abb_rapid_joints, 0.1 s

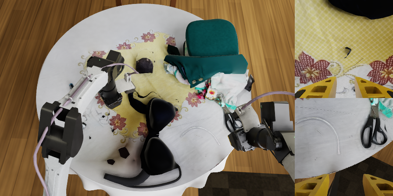R joints 4 74 59 -53 -8 -20, 286 -263 153, 36 18 -91, 43 -90 0, 38. L joints -16 134 114 -70 0 39, 435 186 46, 0 0 -100, -82 -57 0, 19. Camera 32 34 904, 45 1 -90, 5 -100 1
T_ROB_R: MoveAbsJ [4.4,73.6,58.9,-53.1,-8.2,-19.6], vmax, fine, tool0;
T_ROB_R: g_MoveTo 38.1;
T_ROB_L: MoveAbsJ [-15.9,134.0,113.7,-70.2,0.4,39.1], vmax, fine, tool0;
T_ROB_L: g_MoveTo 19.4;

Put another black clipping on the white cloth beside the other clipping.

T_ROB_R: g_MoveTo 38.6;
T_ROB_L: MoveAbsJ [-17.2,137.6,121.3,-73.6,0.5,42.5], vmax, fine, tool0;
T_ROB_L: g_MoveTo 20.3;
